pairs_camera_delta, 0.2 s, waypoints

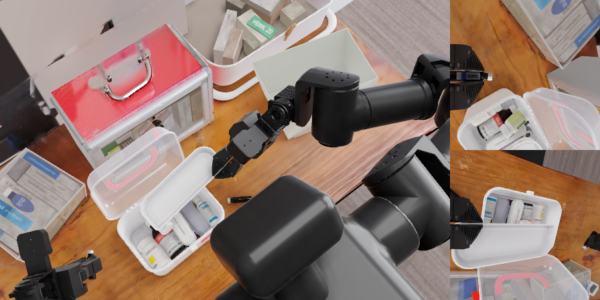R -11 46 1187, -47 53 70, -70 -71 8, 2. L -285 238 1138, 9 -4 99, 97 -23 -10, 15. Camera 1305, 0 -41 -91

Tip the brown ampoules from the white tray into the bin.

R: position x=-14 y=+22 z=+10 rotation rx=-4.2 ry=-1.1 rz=+2.2 grip=-2 | L: position x=+0 y=+0 z=+0 grip=-15
